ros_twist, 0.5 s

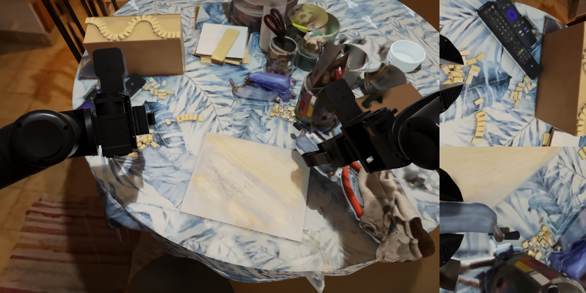R 548 -220 56, 38 27 -88, 59 -81 1, 41. L 577 191 118, 61 13 -79, 21 -98 0, 25. Camera 153 -14 692, 54 2 -84, 4 -100 0

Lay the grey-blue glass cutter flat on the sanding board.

right_twist: {linear: {x: -0.103, y: 0.163, z: -0.008}, angular: {x: 0.00, y: 0.00, z: -0.15}}
right_gripper: {position: 0.026}
left_twist: {linear: {x: 0.000, y: 0.000, z: 0.000}, angular: {x: 0.00, y: 0.00, z: 0.00}}
left_gripper: {position: 0.025}
